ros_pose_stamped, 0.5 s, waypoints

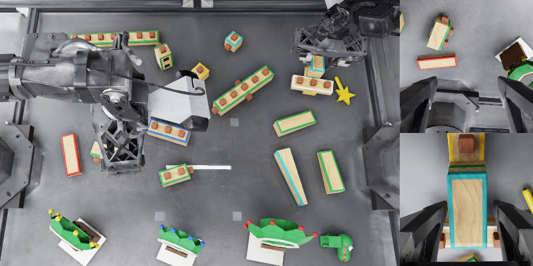R 244 -278 45, -1 -1 -100, -17 -99 1, 41. L -5 124 249, -8 18 -98, -99 -16 5, 56. Camera -156 -1 806, 29 0 -96, 0 -100 0
right_pose: {position: {x: 0.2440, y: -0.2782, z: 0.0448}, orientation: {x: 0.997, y: -0.083, z: -0.004, w: 0.004}}
right_gripper: {position: 0.0413}
left_pose: {position: {x: -0.0048, y: 0.1240, z: 0.2485}, orientation: {x: -0.757, y: 0.646, z: 0.089, w: 0.044}}
left_gripper: {position: 0.0561}

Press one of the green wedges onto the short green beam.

right_pose: {position: {x: 0.2184, y: -0.2525, z: 0.0981}, orientation: {x: 0.991, y: 0.132, z: -0.004, w: 0.001}}
right_gripper: {position: 0.0568}
left_pose: {position: {x: -0.0047, y: 0.1240, z: 0.2484}, orientation: {x: -0.757, y: 0.646, z: 0.089, w: 0.045}}
left_gripper: {position: 0.0568}
